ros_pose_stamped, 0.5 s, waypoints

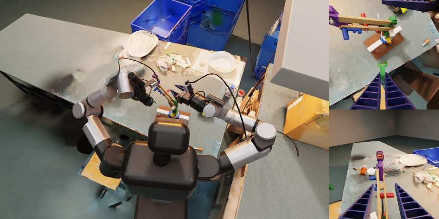R 464 -35 355, 61 78 -15, 79 -62 0, 43. L 359 87 343, 26 -38 -89, -73 -68 8, 9. Camera -172 -22 1221, 49 3 -87, 8 -100 1
right_pose: {position: {x: 0.4644, y: -0.0348, z: 0.3547}, orientation: {x: -0.680, y: -0.332, z: -0.588, w: 0.284}}
right_gripper: {position: 0.0432}
left_pose: {position: {x: 0.3586, y: 0.0872, z: 0.3425}, orientation: {x: 0.896, y: -0.377, z: 0.200, w: 0.127}}
left_gripper: {position: 0.0090}

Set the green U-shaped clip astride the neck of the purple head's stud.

right_pose: {position: {x: 0.4651, y: -0.0342, z: 0.3553}, orientation: {x: -0.680, y: -0.332, z: -0.589, w: 0.283}}
right_gripper: {position: 0.0443}
left_pose: {position: {x: 0.4280, y: 0.1020, z: 0.3820}, orientation: {x: 0.930, y: -0.322, z: 0.154, w: 0.084}}
left_gripper: {position: 0.0000}
